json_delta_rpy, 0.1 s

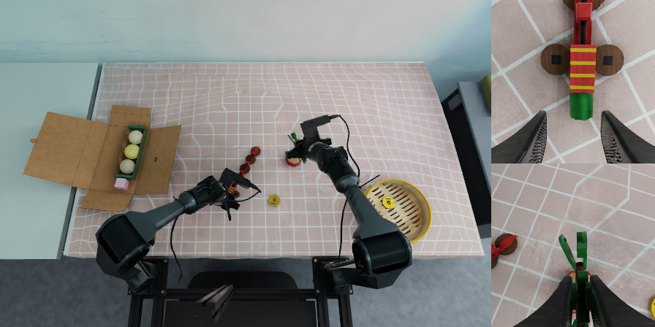R 399 -197 143, 55 19 -81, 33 -95 0, 12. L 240 63 42, 14 -4 -99, -51 -86 -3, 40. Camera 6 -21 1016, 35 0 -94, 0 -100 0

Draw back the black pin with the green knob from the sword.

{"right": {"position": {"x": 0.3, "y": -1.6, "z": 8.8}, "rotation": {"roll": 0.0, "pitch": -0.2, "yaw": -0.3}, "grip": 0.00}, "left": {"position": {"x": -0.2, "y": 0.3, "z": -0.4}}}
